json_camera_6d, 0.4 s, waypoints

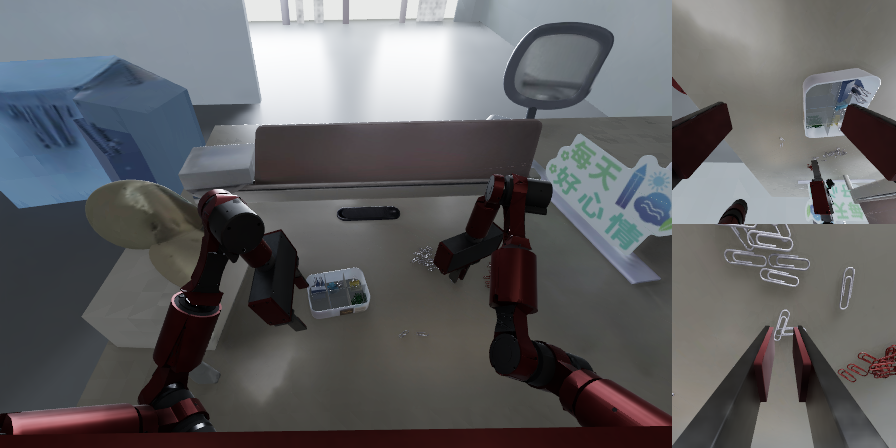R 317 134 837, 0 71 70, 91 -30 30, 15. L -74 167 668, 35 66 66, -1 -70 71, 92. Base. Head 0 45. Camera 717, -1 -71 -71
{"right": {"position": [0.317, 0.134, 0.837], "rotation": [-0.421, -0.635, 0.648, 0.907, -0.297, 0.297], "gripper": 0.015}, "left": {"position": [-0.074, 0.167, 0.668], "rotation": [-0.937, 0.258, 0.236, -0.015, -0.704, 0.710], "gripper": 0.092}, "base": [0.000, 0.000, 0.000], "head": [0.000, 0.780]}

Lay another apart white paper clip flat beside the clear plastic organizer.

{"right": {"position": [0.307, 0.129, 0.860], "rotation": [-0.383, -0.653, 0.653, 0.924, -0.274, 0.268], "gripper": 0.014}, "left": {"position": [-0.074, 0.167, 0.668], "rotation": [-0.937, 0.258, 0.235, -0.016, -0.704, 0.710], "gripper": 0.091}, "base": [0.000, 0.000, 0.000], "head": [0.000, 0.780]}
